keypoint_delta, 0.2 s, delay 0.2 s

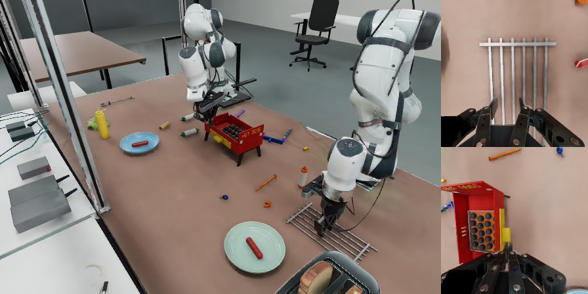R -50 615 1135, 21 97 15, -79 26 -56, 1. L 363 774 653, 1 100 1, 77 -1 64, 41. Camera 806, 0 55 84, 100 0 0

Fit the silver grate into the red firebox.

R500500500496501498503499503 L500503499496501495503500501
